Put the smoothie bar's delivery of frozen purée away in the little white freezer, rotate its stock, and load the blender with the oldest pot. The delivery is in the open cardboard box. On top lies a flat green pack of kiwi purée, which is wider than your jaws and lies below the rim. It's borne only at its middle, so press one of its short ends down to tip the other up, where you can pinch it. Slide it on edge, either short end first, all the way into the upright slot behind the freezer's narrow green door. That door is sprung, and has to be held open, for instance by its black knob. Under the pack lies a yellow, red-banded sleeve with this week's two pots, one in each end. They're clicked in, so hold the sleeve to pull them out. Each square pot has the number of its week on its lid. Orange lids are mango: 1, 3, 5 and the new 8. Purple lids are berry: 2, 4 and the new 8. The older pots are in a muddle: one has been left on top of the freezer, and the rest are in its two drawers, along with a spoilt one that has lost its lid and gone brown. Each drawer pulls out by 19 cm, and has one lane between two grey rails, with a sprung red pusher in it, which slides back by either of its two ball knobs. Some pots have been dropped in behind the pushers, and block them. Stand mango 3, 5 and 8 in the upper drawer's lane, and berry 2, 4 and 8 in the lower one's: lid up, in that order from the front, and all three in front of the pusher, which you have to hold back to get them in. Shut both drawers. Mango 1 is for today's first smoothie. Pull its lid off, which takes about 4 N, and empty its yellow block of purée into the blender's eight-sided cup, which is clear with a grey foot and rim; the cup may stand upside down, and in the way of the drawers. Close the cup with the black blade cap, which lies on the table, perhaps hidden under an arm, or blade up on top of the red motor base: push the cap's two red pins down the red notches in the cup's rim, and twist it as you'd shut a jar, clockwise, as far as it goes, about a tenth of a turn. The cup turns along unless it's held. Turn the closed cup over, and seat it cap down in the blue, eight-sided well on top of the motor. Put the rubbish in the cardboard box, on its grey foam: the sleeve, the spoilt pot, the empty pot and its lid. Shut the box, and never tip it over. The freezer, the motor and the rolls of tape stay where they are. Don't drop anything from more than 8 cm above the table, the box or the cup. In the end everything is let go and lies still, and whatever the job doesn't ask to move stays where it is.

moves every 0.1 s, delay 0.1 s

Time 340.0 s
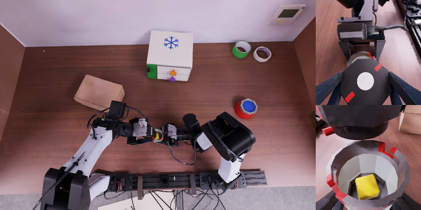C569 R497722296406534500500500600058 L495701292579562496496498400058

L513497513502494517490
L508494515503494513490
L506496516503494511490
L506498514503495509490
L507498513503496508490
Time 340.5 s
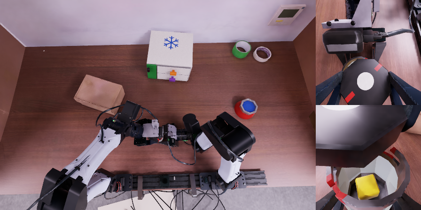C569 R497722295406534500500500600058 L500702291567575496498496400058

L505501513502496505490
L504502514503497503490
L504504513502498502490
L503505510501498502490
L502504508
